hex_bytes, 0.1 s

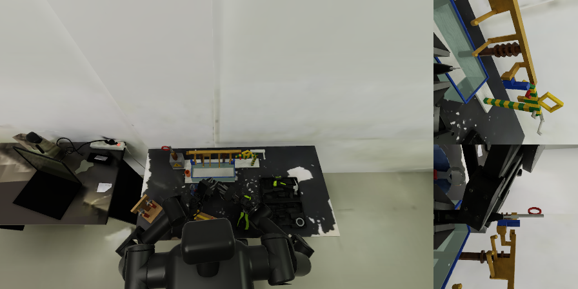R -7 1149 339, -83 1 56, 56 0 83, 16. L -19 1103 341, 49 48 73, 83 -1 -55, 29. Camera 1300, 0 89 47, 100 0 0

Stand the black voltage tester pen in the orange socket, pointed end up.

800800800800800800FFF800800800800800800C19
